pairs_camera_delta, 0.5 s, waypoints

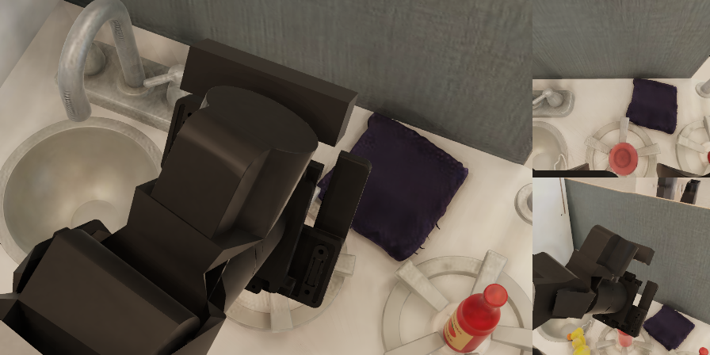R -1 33 577, 30 -31 90, 92 36 -18, 74. Camera 655, 0 -43 -90

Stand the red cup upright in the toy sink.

position x=-5 y=+16 z=+13 rotation rx=-0.5 ry=-0.8 rz=-0.1
